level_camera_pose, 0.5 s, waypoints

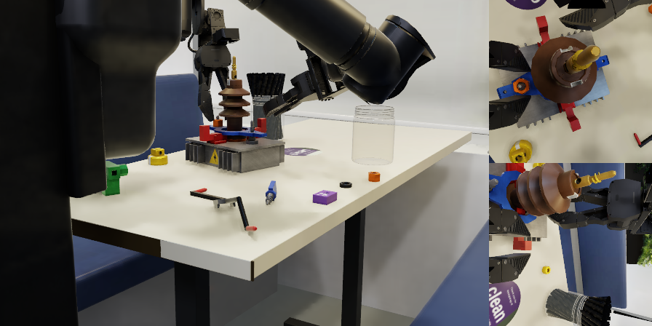R 69 168 1428, -58 46 67, 75 -2 66, 26. L -64 185 1447, 12 96 -24, -91 1 -41, 38. Camera 297, 0 21 98, 100 0 0
R517542607442546567575498566026 L484546612512596476409501459038

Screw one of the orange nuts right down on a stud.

R517542607442546567575498566027 L483546611522597486443501418031
